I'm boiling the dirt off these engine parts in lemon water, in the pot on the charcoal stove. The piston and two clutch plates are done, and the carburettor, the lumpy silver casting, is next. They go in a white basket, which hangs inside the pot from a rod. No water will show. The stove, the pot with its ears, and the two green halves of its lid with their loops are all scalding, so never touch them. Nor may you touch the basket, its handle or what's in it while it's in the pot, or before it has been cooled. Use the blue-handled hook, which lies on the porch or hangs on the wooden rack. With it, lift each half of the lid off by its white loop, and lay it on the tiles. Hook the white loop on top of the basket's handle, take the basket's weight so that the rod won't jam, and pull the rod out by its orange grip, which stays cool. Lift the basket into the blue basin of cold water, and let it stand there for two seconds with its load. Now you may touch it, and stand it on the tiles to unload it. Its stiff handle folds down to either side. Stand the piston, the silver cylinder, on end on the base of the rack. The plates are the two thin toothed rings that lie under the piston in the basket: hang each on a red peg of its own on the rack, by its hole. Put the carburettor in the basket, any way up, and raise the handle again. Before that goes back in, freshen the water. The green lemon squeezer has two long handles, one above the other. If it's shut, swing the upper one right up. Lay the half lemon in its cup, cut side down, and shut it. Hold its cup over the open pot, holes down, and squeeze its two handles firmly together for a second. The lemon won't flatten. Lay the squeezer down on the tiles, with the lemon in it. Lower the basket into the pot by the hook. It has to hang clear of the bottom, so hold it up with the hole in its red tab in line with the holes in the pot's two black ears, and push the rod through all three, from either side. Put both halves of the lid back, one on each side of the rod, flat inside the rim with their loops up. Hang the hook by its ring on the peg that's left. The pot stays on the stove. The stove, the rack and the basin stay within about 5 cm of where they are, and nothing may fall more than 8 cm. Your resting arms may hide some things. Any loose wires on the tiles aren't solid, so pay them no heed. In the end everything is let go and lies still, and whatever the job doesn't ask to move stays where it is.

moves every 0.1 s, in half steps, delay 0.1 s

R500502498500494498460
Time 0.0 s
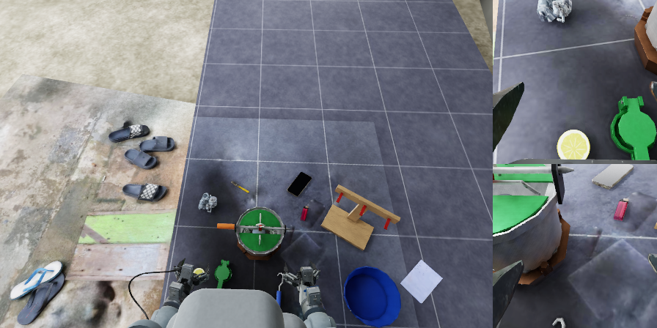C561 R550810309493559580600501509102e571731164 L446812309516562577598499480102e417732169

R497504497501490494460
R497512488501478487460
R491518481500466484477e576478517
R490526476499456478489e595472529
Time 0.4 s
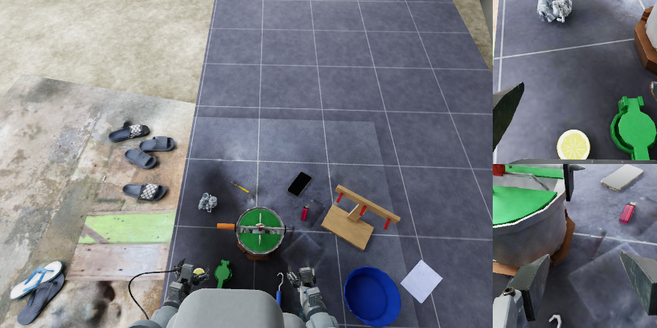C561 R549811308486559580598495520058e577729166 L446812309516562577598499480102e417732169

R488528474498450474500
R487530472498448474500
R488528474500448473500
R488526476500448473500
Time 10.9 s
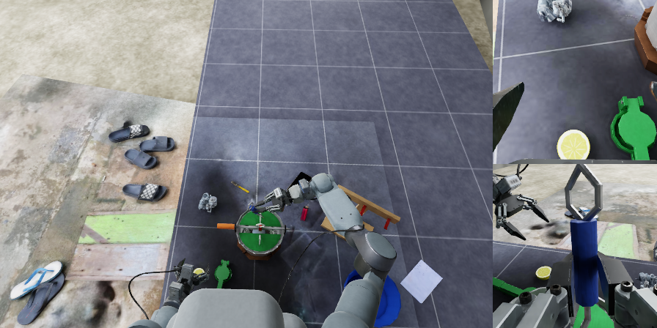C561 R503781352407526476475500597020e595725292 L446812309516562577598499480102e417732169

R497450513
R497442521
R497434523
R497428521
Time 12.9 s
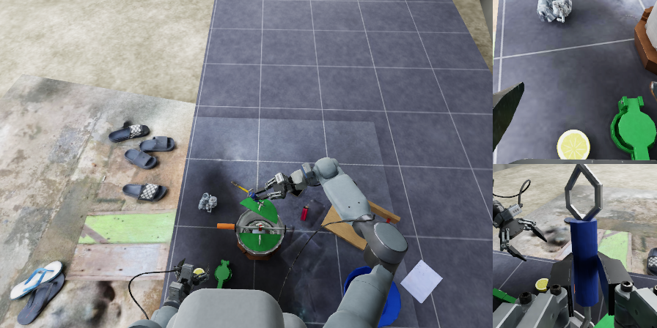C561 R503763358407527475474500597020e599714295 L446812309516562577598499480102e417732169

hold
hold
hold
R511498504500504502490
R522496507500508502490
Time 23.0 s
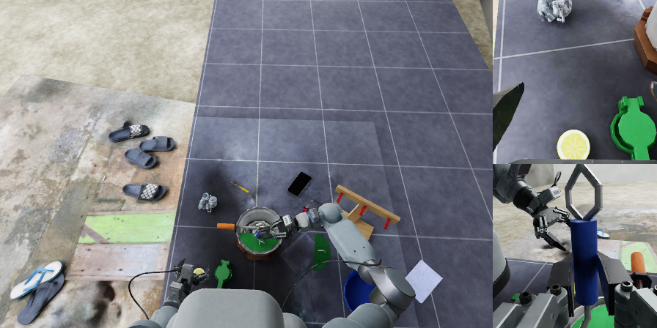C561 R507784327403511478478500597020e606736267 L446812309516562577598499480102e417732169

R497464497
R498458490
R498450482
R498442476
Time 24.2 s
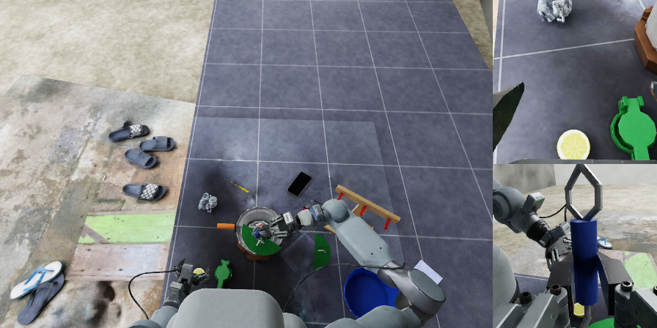C561 R505762321403512477477501597020e618722264 L446812309516562577598499480102e417732169

hold
hold
hold
hold
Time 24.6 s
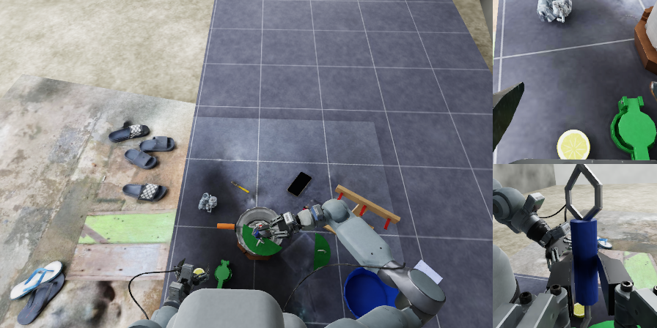C561 R505762321403512477477501597020e618722264 L446812309516562577598499480102e417732169

hold
hold
hold
hold
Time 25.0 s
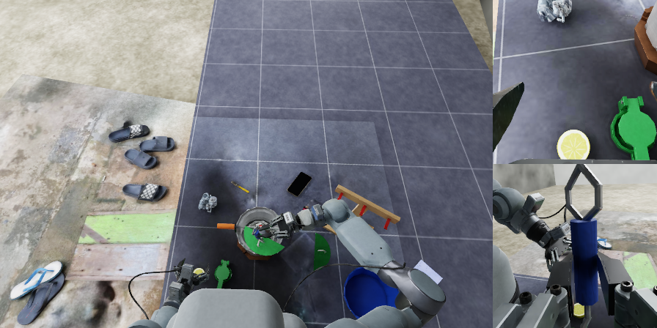C561 R505762321403512477477500597020e618722264 L446812309516562577598499480102e417732169

hold
hold
hold
hold
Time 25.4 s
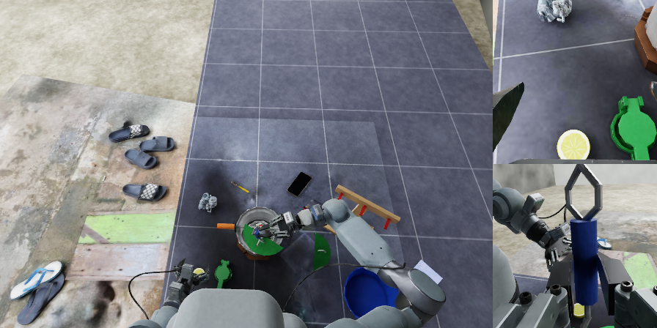C561 R505762321403512477477500597020e618722264 L446812309516562577598499480102e417732169

hold
hold
hold
hold
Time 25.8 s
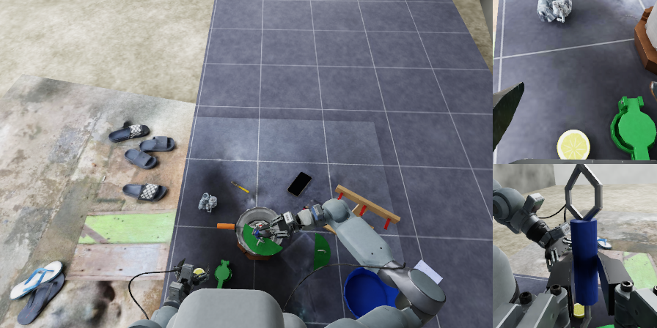C561 R505762321403512477477500597020e618722264 L446812309516562577598499480102e417732169

hold
hold
hold
hold
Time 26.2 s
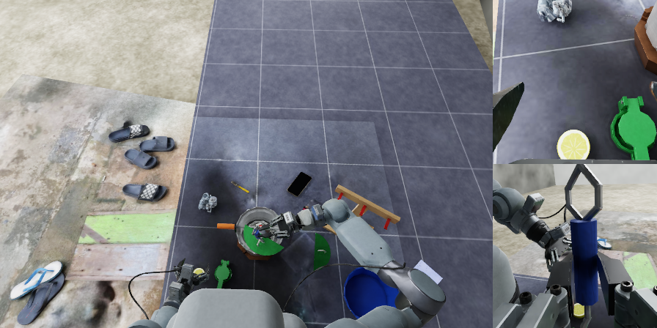C561 R505762321403512477477500597020e618722264 L446812309516562577598499480102e417732169

hold
hold
hold
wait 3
R506490507500506500490
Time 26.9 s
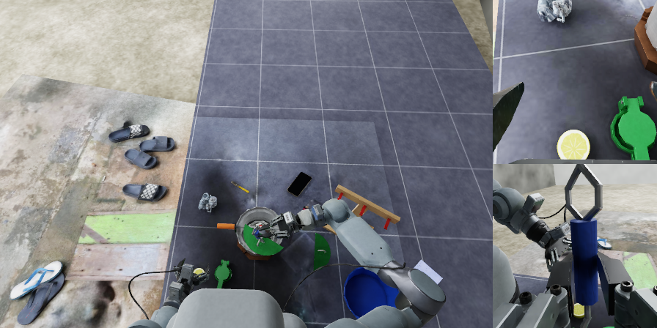C561 R505762321403512477477500597020e618722264 L446812309516562577598499480102e417732169

R513482513501508498490
R538466530501514496490
R554456545501520496490
R577460562501524498490
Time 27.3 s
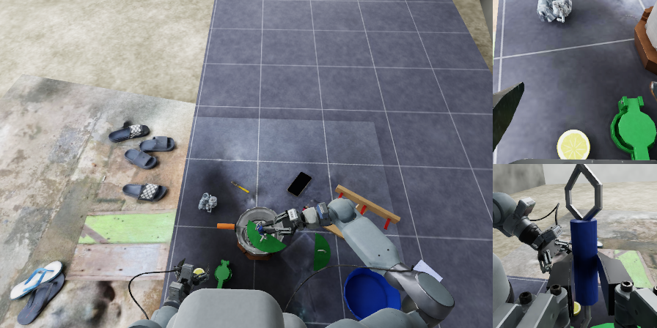C561 R510757326402514485485501599020e621718261 L446812309516562577598499480102e417732169

R587472563500522498490
R598492567500518498490
R605502567501516498490
R605518567500518498490
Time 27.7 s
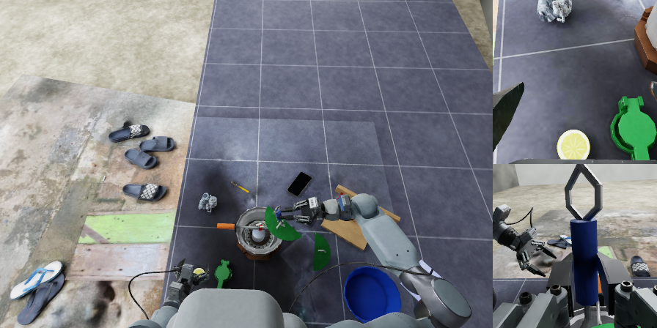C561 R527752338401514499499501600020e625713257 L446812309516562577598499480102e417732169

R606528565500520498490
R599550554500526498490
R591566544500532498490
R575594519498536499490
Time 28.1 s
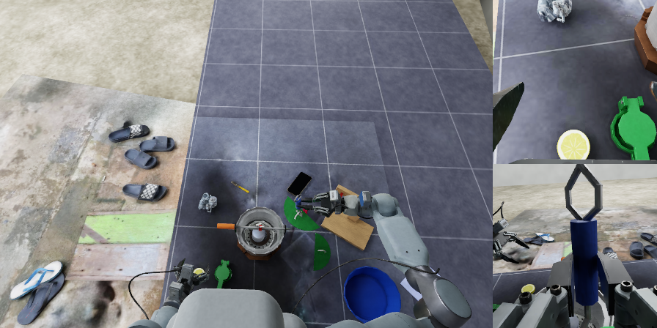C561 R547758350402515514514500599020e625713256 L446812309516562577598499480102e417732169

R563606505498540499490
R539618484496542499490
R524622470495542497490
R504626456496540499490
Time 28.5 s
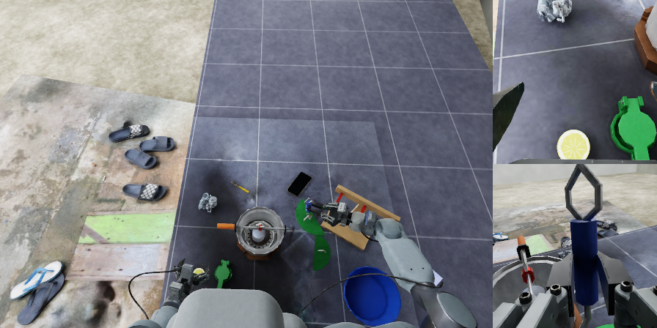C561 R559778354411516544544499590020e627714247 L446812309516562577598499480102e417732169

R497622451496540499490
R494622448496540499490e486544442
R490620449498538500490e473562439
R494610456499536502490
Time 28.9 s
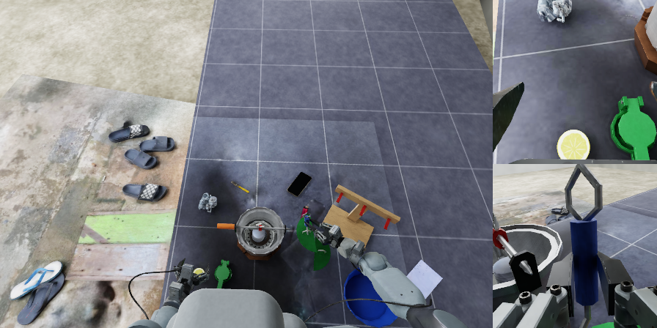C561 R560802347429518568569499573020e626719237 L446812309516562577598499480102e417732169

R499606463498534500490
R502592475498524499490
R496582476498512499490e450568463
R502564489e451564467
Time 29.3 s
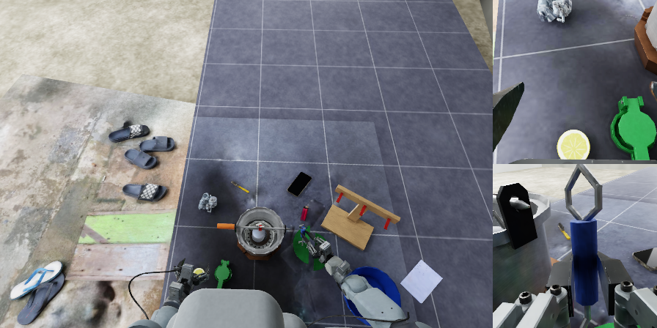C561 R559821342443518580582499558020e619732230 L446812309516562577598499480102e417732169

R511554495
R512544499
R506536499
R501526498e467532483
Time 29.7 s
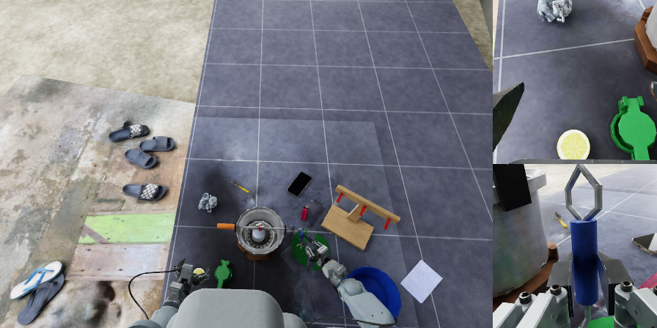C561 R560830341445519581583499556020e611741227 L446812309516562577598499480102e417732169

R501520496e467530475
R504512493
R505508486
R495506472
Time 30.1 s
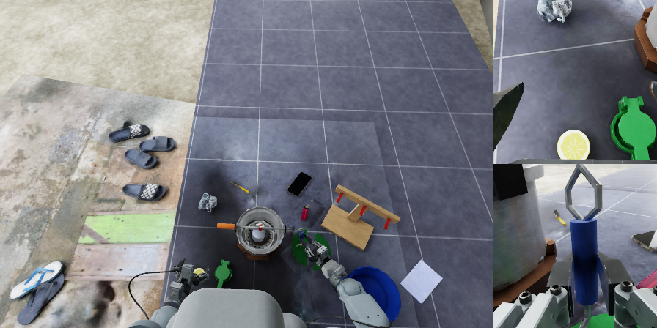C561 R560832341445518582583499556020e607745224 L446812309516562577598499480102e417732169

R491504461e486506458
R488504458e482508451
R490504459
R493504469
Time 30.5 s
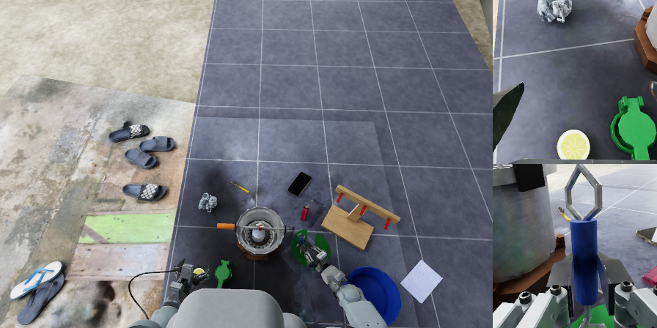C561 R559833335445519581583499556020e605746218 L446812309516562577598499480102e417732169

R492502477
R497502488e485508479
R498502492e483510481
R501504496
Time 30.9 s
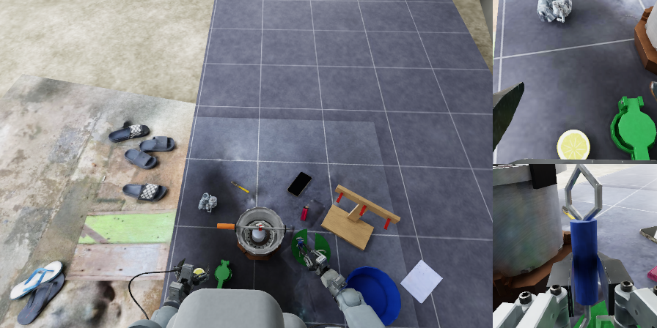C561 R558833332445518581583499556020e604746215 L446812309516562577598499480102e417732169

R499504494
R496506493
R496506493
R498506492
R498504492
R497504495
R497504495
R497504495
R497504495
R499504494
R499504494
R499504496
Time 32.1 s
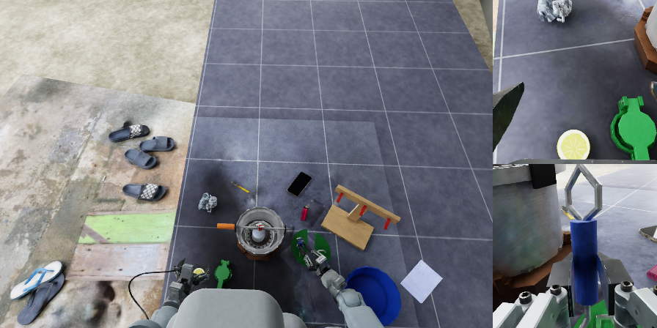C561 R558833332445519581583499556020e603746214 L446812309516562577598499480102e417732169

R500502498
hold
R497494497 L503498505500506500460
R497484497 L506496509500510500460
R497460495 L509488522499524502460
R496442493e510476454 L514484534499536504477e413512556
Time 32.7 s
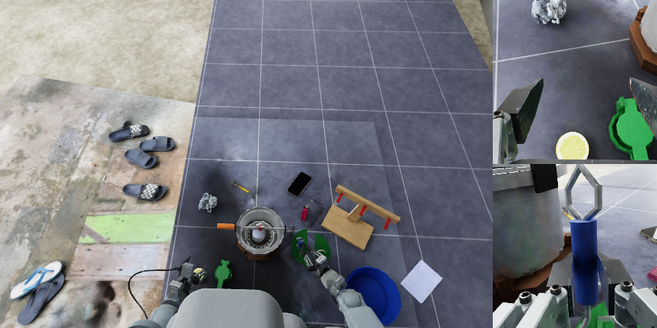C561 R558831331445519582583499556020e604744212 L448812310521563575597499474067e413733172

R483416490501496504490e512468446 L516474552501546506489e389514584
R475396490501496506490 L523474554499554506500
R456378488505490505490 L520474557499556506500
R441372485508486506490e527450465 L518474557499554506500
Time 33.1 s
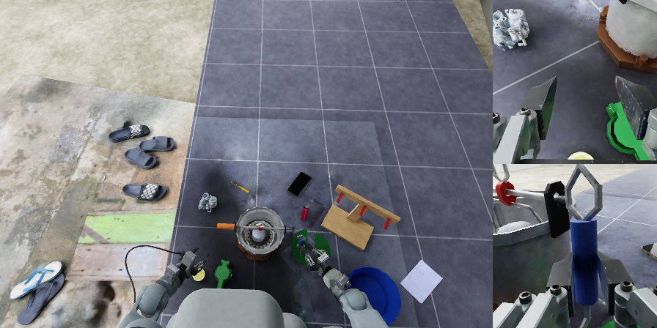C561 R555814330443518580582500558020e609737204 L453807318544565563582501442051e393735189

R432368483508484508490e517456467 L518478557499554506500
R433366485508484508490 L520478557499556506500
R427370489508484508490 L518478557499556506500
R420374490508482508490 L518476559499554506500
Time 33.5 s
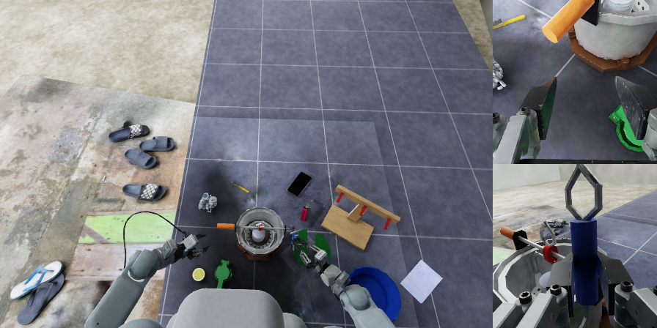C561 R543789327435511575576501566020e614728200 L458802328563567540552502415051e377736216

R406390502510480508490e501502506 L518478559499554506500
R396404513511480510490e488534519 L519478561499554506500
R397434527511482510490 L514480556499548506500
R401458532510482508490 L515482552499540504500
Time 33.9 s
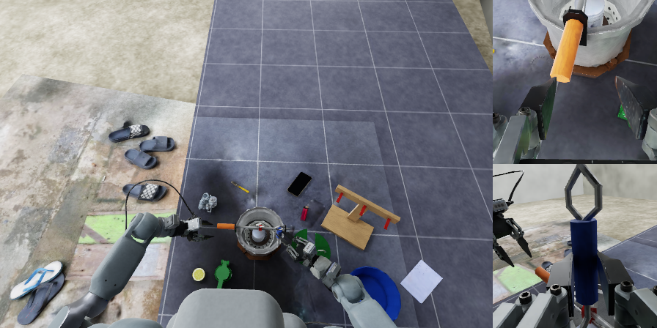C561 R525769328425503566566501575020e614728202 L463797337571570512514502401051e376738244

R428484527506488507490 L509490537499526502500
R458498520503492503490 L504494526500516502500
R481508509 L498500511500508502500e494482528
R493504504 L501500504e491484514
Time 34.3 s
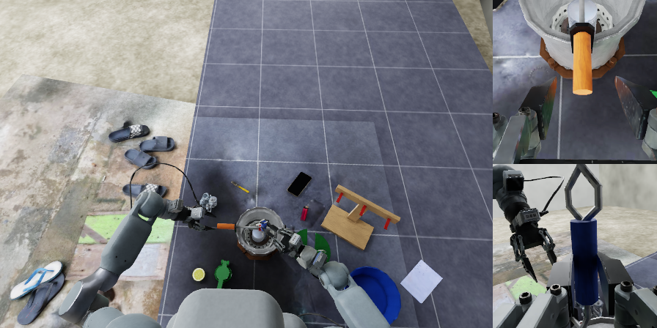C561 R512765333420498560560500580020e610738209 L465795343571571499497502400051e380738260

R498504499 L496504499
R498504499
R500504498
R500504498
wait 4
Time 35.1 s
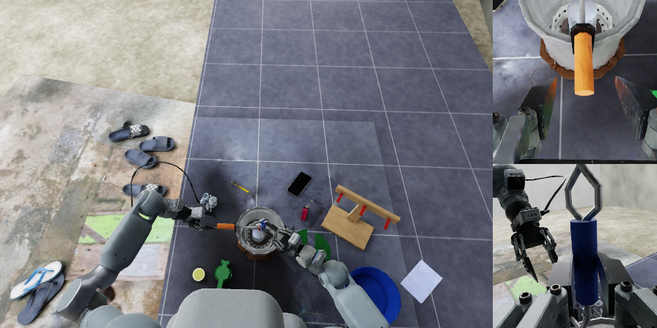C561 R512766333420498560560500580020e610738210 L465795343570571499496502400051e379737261

hold
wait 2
R499522504 L516516500
R499544506 L531534501498500500500
R499542523 L545542498496500499500
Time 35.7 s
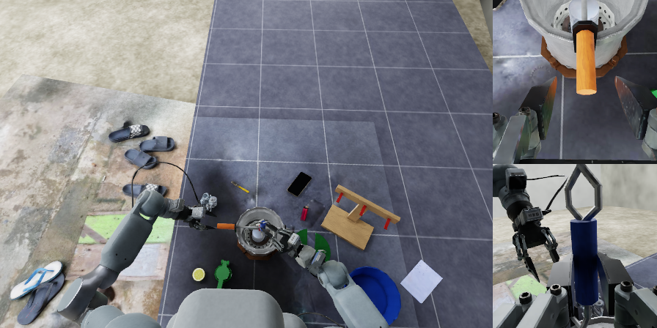C561 R511768333420498560560500580020e609739210 L466797344570571499496502400051e380737262

R499526539 L541540498e519510520
R499508531 L525524500e506498515
R499504529 L520518497496500501500
R495502532 L521518501
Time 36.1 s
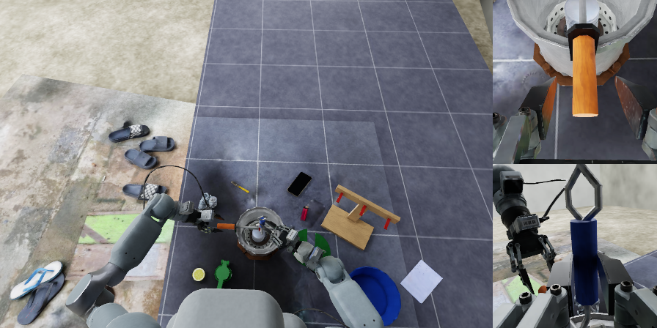C561 R511773339420498560560500580020e606744214 L473804343570571498496500400051e383740264

R497498532 L520516499
R500488516 L516514500
R500482508 L515514501
R499478506 L518514498
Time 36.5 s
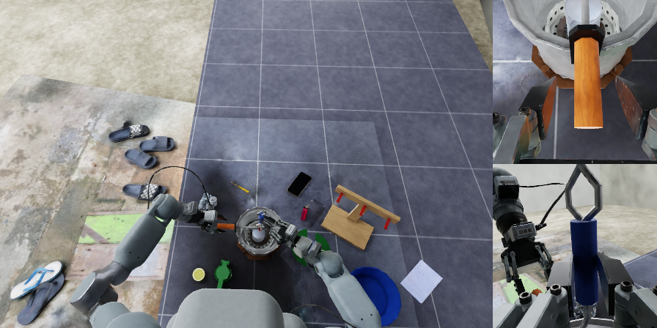C561 R510772343420498560560501580020e605746217 L476807343570571497497500400051e385741265

R501484506 L510506500e500494508
R503486503 L506502499500500498460e496492507
R503484503 L500498500500500500460
R503480503 L500500500500500500460
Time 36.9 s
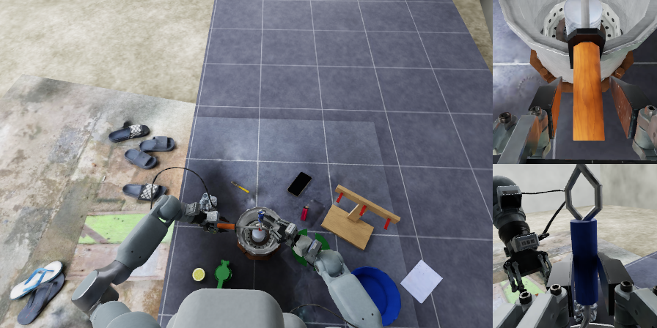C561 R510770343420498560560501580020e606745218 L478809343570571497496500400031e385741266

R502480501 L502498501500500500478
R502486501 L502498501500500500479
R500490502 L502498501500500500479
R500490502
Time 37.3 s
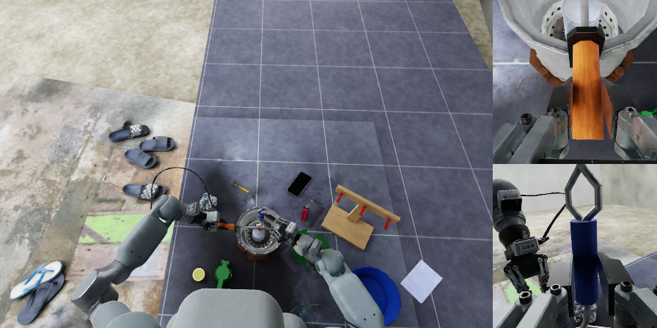C561 R510768343420499560560501580020e606744218 L478809343570571497496499400022e385741266

R502490501
R502490501
R501490504
R501490504
R500490502
R500490502
R500490502
R500490502
R500490502
R500490502
R500492502
R500492502
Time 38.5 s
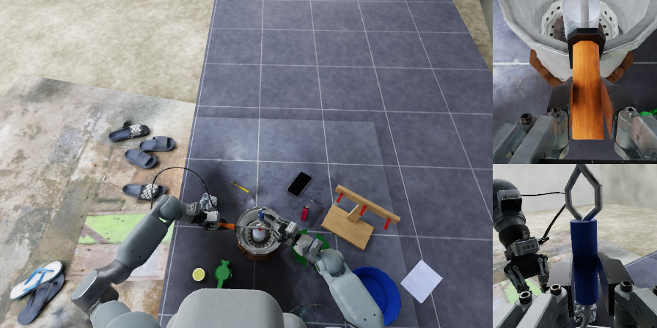C561 R510768343420499560560501580020e607744217 L478809343570571497496499400022e385741267

R500494502
R500494502
R500496502
R500496502
